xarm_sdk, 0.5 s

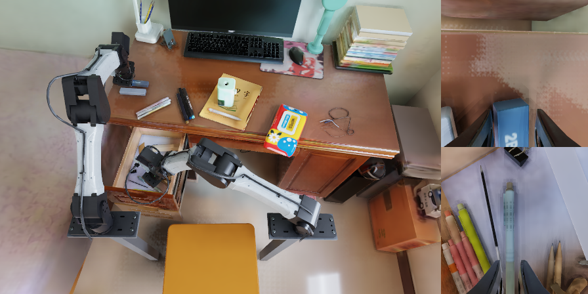R 236 241 -192, 11 47 -87, 84 -52 -17, 15. L 588 346 20, 38 21 -90, 92 -12 37, 33. Camera -190 -44 824, 50 -1 -87, 1 -100 1
right.set_servo_cartesian([236.0, 240.7, -192.2, -168.7, -26.9, 52.9])
right.set_gripper_position(134)
left.set_servo_cartesian([587.9, 346.1, 20.3, 157.8, -13.6, 88.4])
left.set_gripper_position(287)

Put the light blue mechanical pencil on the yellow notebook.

right.set_servo_cartesian([234.2, 258.2, -231.4, -167.2, -26.4, 52.3])
right.set_gripper_position(126)
left.set_servo_cartesian([590.3, 346.0, 52.2, 155.3, -13.7, 89.0])
left.set_gripper_position(284)
